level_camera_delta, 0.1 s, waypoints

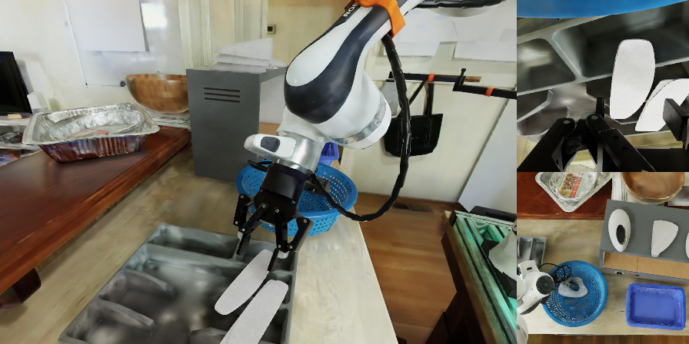R 9 322 317, -32 81 -49, 84 0 -54, 56. Camera 401, 2 44 90, 100 -4 0

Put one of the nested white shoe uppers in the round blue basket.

R499500500500500500499
